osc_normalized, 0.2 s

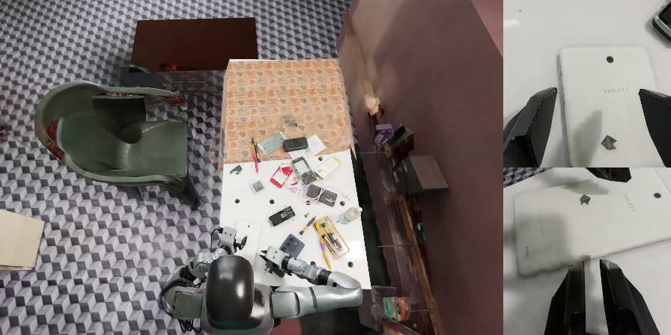R 151 -88 43, 34 74 -58, 88 -46 -8, 10. L 227 8 45, 63 -42 -65, -38 -90 21, 63. Camera 70 -33 1122, 39 -1 -92, -1 -100 1

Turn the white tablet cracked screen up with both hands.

[-0.003, 0.004, -0.003, 0.001, 0.006, -0.004, 0.78, -0.007, 0.016, 0.003, -0.013, -0.001, 0.025, -0.56]
